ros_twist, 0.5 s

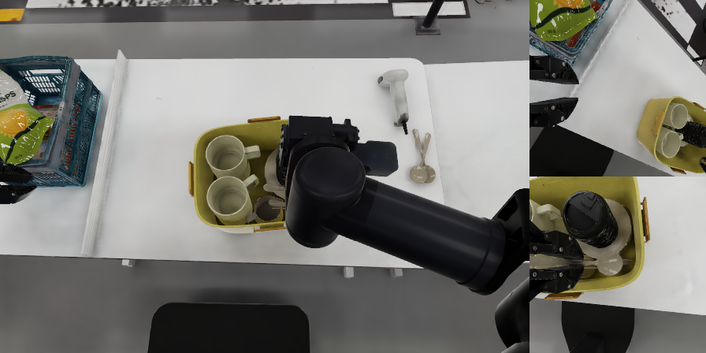R 354 -237 182, 2 9 -100, -100 3 -1, 8. L 361 295 242, 24 -44 -87, -88 -47 0, 21. Camera 141 -202 845, 35 5 -94, -1 -100 -5

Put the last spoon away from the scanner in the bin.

right_twist: {linear: {x: -0.001, y: 0.001, z: -0.154}, angular: {x: 0.00, y: 0.00, z: 0.00}}
right_gripper: {position: 0.000}
left_twist: {linear: {x: 0.000, y: 0.000, z: 0.000}, angular: {x: 0.00, y: 0.00, z: 0.00}}
left_gripper: {position: 0.021}
